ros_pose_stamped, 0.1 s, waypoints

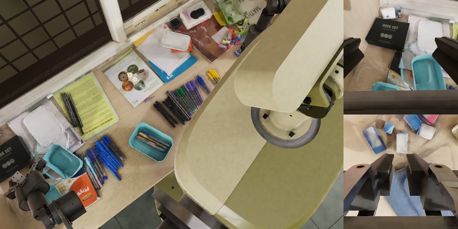R 247 -589 43, 1 0 -100, -57 -82 -1, 16. L 586 402 253, 72 0 -69, -2 -100 -2, 78. Base. Camera 104 186 1287, 19 -24 -95, -79 -61 0
right_pose: {position: {x: 0.2474, y: -0.5890, z: 0.0433}, orientation: {x: -0.955, y: 0.296, z: -0.002, w: 0.002}}
right_gripper: {position: 0.0157}
left_pose: {position: {x: 0.5860, y: 0.4017, z: 0.2528}, orientation: {x: -0.919, y: 0.011, z: -0.393, w: 0.005}}
left_gripper: {position: 0.0776}
base: {forward: 0.0000, left: 0.0000, turn_left: 0.000}

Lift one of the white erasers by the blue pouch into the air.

right_pose: {position: {x: 0.2512, y: -0.5913, z: 0.0379}, orientation: {x: -0.955, y: 0.296, z: -0.002, w: 0.002}}
right_gripper: {position: 0.0188}
left_pose: {position: {x: 0.5862, y: 0.4019, z: 0.2533}, orientation: {x: -0.920, y: 0.011, z: -0.393, w: 0.005}}
